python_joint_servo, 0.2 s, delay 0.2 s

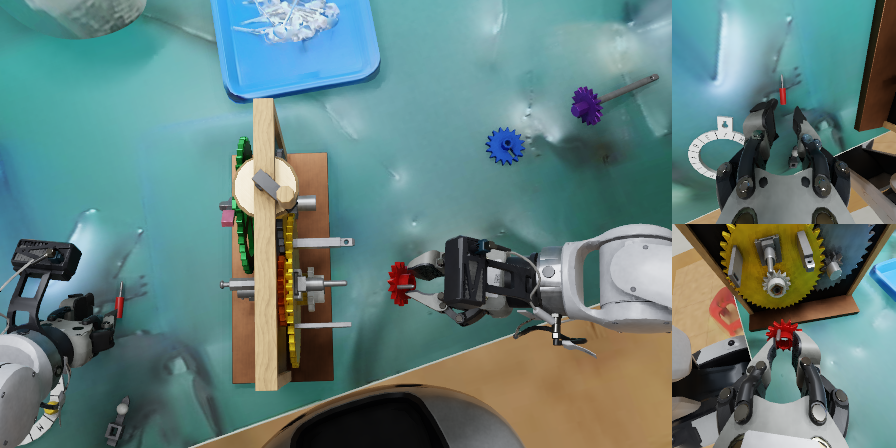R joints -60 -20 17 -111 -47 -17 -7, 279 -105 132, 29 85 -44, 92 -37 -11, 21. L joints 47 -24 -16 -101 14 10 -34, 360 279 59, 30 -26 -92, -38 -92 14, 19. Camera 233 5 946, 17 -5 -98, -30 -96 0
right.servo_j([-1.048, -0.345, 0.296, -1.931, -0.822, -0.303, -0.119])
right.gripper.move(0.021)
left.servo_j([0.826, -0.423, -0.277, -1.762, 0.250, 0.171, -0.589])
left.gripper.move(0.019)

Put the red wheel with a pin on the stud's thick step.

right.servo_j([-1.152, -0.457, 0.354, -1.731, -0.975, -0.416, -0.534])
right.gripper.move(0.000)
